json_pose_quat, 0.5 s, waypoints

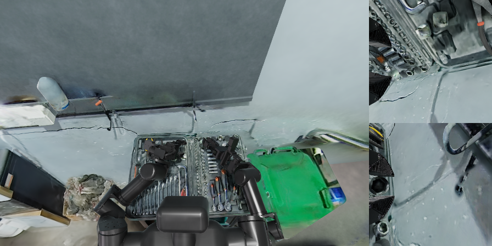R 595 -151 310, 81 51 -28, 33 -79 -52, 31. L 509 -8 376, 49 -45 -74, 72 -27 64, 47. Camera -85 -8 1469, 57 -1 -82, -4 -100 -1
{"right": {"position": [0.595, -0.151, 0.310], "rotation": [0.323, -0.799, 0.002, -0.507], "gripper": 0.031}, "left": {"position": [0.509, -0.008, 0.376], "rotation": [0.345, 0.790, 0.498, 0.092], "gripper": 0.047}}

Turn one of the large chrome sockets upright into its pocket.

{"right": {"position": [0.653, -0.199, 0.275], "rotation": [0.132, -0.893, -0.025, -0.429], "gripper": 0.019}, "left": {"position": [0.499, 0.086, 0.374], "rotation": [0.261, 0.887, 0.348, 0.151]}}
